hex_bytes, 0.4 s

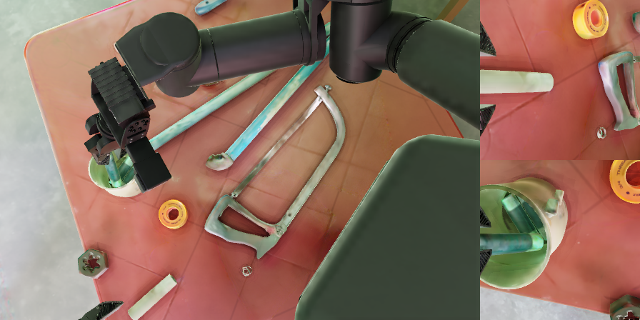R -254 721 216, -34 94 -5, -79 -31 -53, 21. L -214 780 -81, 52 71 47, 67 0 -75, 46. Camera 836, 0 96 28, 100 0 0

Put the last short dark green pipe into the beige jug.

8137FD841800800800AB9800800800800800800930
